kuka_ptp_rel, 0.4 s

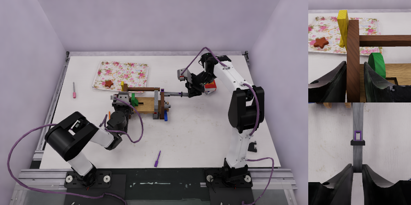R joints 11 116 98 -64 -37 -74, 387 -157 108, 1 60 -80, 100 -4 -2, 13. L joints -39 94 19 76 -38 0, 351 153 127, 100 -3 2, -3 -100 2, 27. Camera -189 24 952, 53 -1 -85, 0 -100 0

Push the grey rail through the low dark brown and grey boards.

R: PTP_REL {A1 -0.45, A2 1.72, A3 3.19, A4 -3.20, A5 1.01, A6 -2.43}
R: GRIP(0.0)
L: PTP_REL {A1 0.24, A2 -0.08, A3 -0.19, A4 0.10, A5 0.23, A6 -0.02}
L: GRIP(29.5)
